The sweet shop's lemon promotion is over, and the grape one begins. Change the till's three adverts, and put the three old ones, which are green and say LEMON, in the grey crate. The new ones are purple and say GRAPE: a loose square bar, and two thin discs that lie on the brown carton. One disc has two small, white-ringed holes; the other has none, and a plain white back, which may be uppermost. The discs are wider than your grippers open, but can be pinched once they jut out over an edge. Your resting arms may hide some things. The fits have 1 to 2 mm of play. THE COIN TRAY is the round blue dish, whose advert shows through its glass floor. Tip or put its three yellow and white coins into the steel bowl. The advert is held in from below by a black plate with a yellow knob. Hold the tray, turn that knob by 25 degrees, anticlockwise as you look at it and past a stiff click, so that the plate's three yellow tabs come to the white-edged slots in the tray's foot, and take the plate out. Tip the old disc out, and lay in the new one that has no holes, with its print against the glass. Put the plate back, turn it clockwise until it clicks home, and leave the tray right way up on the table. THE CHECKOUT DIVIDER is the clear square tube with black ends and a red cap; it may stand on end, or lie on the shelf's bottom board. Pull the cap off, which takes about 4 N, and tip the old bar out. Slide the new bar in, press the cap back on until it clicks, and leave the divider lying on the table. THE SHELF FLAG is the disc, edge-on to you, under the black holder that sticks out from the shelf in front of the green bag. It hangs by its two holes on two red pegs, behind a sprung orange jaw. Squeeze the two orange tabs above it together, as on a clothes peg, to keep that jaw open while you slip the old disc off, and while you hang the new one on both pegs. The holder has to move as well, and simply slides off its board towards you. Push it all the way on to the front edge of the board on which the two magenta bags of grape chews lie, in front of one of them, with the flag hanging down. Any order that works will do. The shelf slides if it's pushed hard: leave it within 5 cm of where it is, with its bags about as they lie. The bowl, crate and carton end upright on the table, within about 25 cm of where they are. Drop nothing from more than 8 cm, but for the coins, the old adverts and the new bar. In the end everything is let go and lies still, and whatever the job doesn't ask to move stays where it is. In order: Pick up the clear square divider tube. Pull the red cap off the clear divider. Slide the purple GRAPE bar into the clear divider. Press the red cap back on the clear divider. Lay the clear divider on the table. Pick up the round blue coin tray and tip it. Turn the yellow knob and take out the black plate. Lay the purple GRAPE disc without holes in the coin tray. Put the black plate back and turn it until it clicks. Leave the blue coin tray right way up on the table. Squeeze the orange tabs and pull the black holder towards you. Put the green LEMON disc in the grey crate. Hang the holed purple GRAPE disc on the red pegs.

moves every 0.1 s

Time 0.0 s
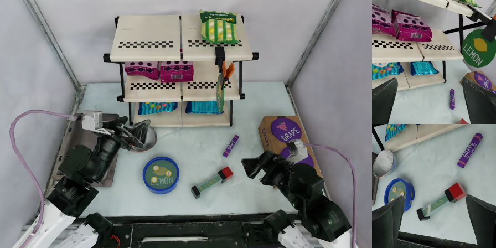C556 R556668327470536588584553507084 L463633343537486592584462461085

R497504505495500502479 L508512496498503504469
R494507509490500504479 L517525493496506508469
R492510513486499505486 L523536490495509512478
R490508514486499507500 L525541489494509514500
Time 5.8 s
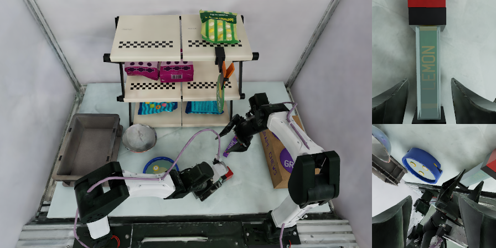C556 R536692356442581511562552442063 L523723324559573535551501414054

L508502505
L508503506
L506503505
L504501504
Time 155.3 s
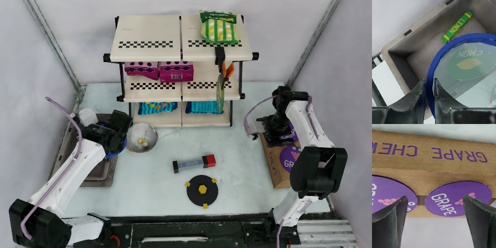C556 R594696365500600503482497598075 L413676343423549541556520580009

R536489512498516500500 L499490495487508520492
R529492507498514500500 L498491495489506517492
R530494502497515501500 L497491495489506517492
R529493500496515501500 L497491495488506519492
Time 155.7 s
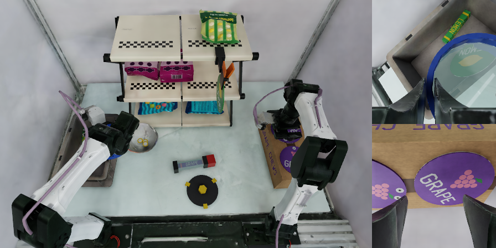C556 R603695371500600503493497600075 L416675344423546544560529574009

R536491506497517502500 L500490496487508521492
R528494502497515502500 L499491496489506518492
R529496498496515502500 L499491496489506518492
R528496497495515503500 L498489496489506519492
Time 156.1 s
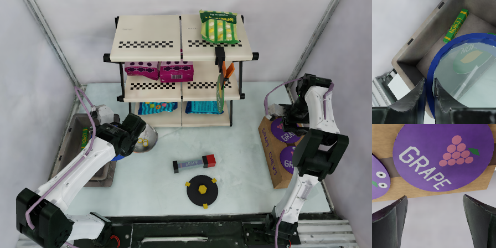C556 R615694376499600503507497600075 L419674344423542548563541566009

R534493502496517503500 L500489497488508522492
R526496498496515502500 L499490496490507519492
R513498488495511502500 L502489497488508522492
R498496483495506502500 L504489497486510525492
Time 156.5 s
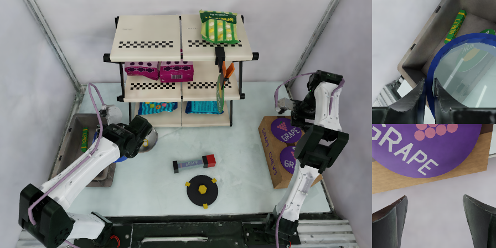C556 R625695380499600502519498598075 L422673345423538552564552557009

R492492487497503501500 L509489498484512529492
R493492490498503501500 L513488499483514530492
R493492490498503501500 L513487499483514531492
R493492492 L512486499484514532492
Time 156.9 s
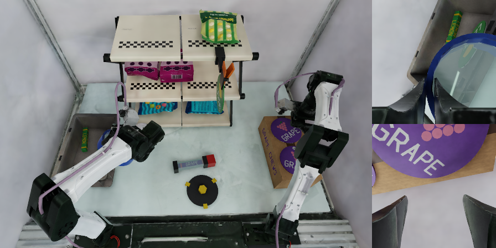C556 R624695378498600499521501598075 L429673346426532559561569539009

R495492494 L513486499484514533492
R496492497 L515486499484514534492
R498492499 L517487499484514535492
R500492500 L518487499484515535492
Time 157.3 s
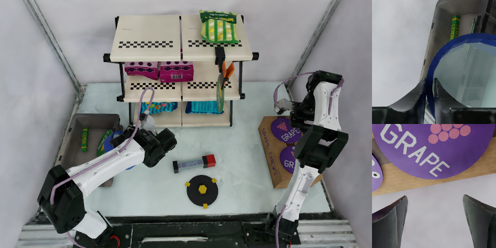C556 R623694377497600498522503597075 L437673347430526566551584520009

R500494500 L519487498485515535492
R501496501 L519487498485515535492
R501499501 L521488498485515536492
L523489498485515537492
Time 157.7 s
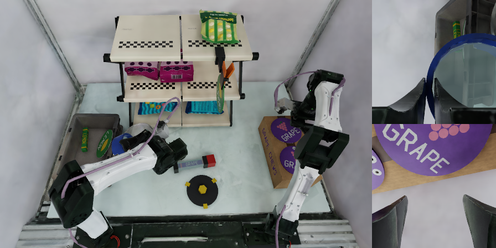C556 R623693376498600499522501597075 L446673347436522574535594502009

L525489497486515537492
L526490497486515538492
L526491496486515538492
L527491496486515539492
